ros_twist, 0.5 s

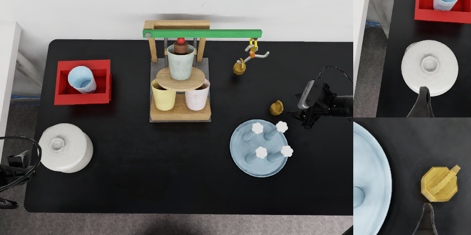R 417 -377 68, 31 44 -84, 86 -51 6, 56. L 228 314 327, 55 4 -83, 8 -100 0, 57. Camera 149 -6 859, 28 -1 -96, -2 -100 0

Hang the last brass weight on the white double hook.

right_twist: {linear: {x: 0.000, y: 0.000, z: 0.000}, angular: {x: 0.00, y: 0.01, z: 0.01}}
right_gripper: {position: 0.057}
left_twist: {linear: {x: 0.000, y: 0.000, z: 0.000}, angular: {x: 0.00, y: 0.00, z: 0.00}}
left_gripper: {position: 0.058}
